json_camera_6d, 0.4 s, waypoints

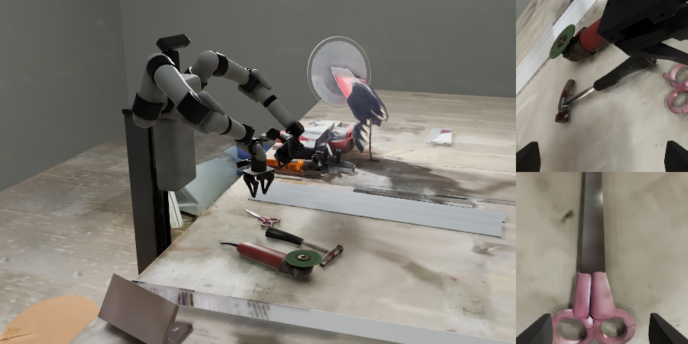R 3 76 1914, 0 94 35, 77 -23 60, 47. L 106 -44 1979, -22 55 -81, -61 57 55, 61. Camera 824, 0 -94 -34
{"right": {"position": [0.003, 0.076, 1.914], "rotation": [-0.638, -0.269, 0.722, 0.770, -0.226, 0.596], "gripper": 0.047}, "left": {"position": [0.106, -0.044, 1.979], "rotation": [-0.764, -0.610, -0.210, -0.608, 0.571, 0.552], "gripper": 0.061}}

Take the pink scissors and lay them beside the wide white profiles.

{"right": {"position": [0.002, 0.075, 1.911], "rotation": [-0.627, -0.272, 0.730, 0.779, -0.211, 0.591], "gripper": 0.048}, "left": {"position": [0.107, -0.045, 1.983], "rotation": [-0.764, -0.607, -0.219, -0.610, 0.569, 0.552], "gripper": 0.062}}
